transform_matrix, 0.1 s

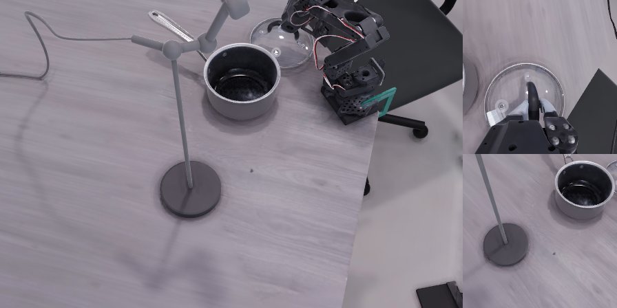R 36 -200 74, 10 -46 -88, -74 -62 24, 9. Camera 529 541 990, -23 -46 -86, -90 44 0
matrix: 0.661 -0.743 0.101 0.036 -0.631 -0.624 -0.461 -0.200 0.406 0.241 -0.882 0.074; gripper: 0.009

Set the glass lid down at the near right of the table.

matrix: 0.661 -0.744 0.102 0.036 -0.630 -0.623 -0.464 -0.197 0.408 0.243 -0.880 0.055; gripper: 0.000
